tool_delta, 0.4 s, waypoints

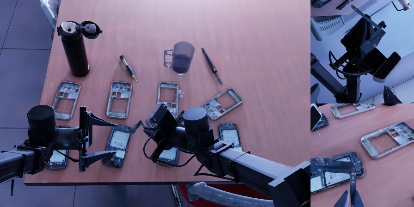R 29 782 378, -74 51 44, 53 5 84, 5. L -70 737 329, 100 7 6, -1 -58 82, 69. Camera 868, 5 86 51, 100 -6 0

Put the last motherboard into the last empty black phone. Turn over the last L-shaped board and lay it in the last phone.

R504495499507510488495 L491503524501491495499
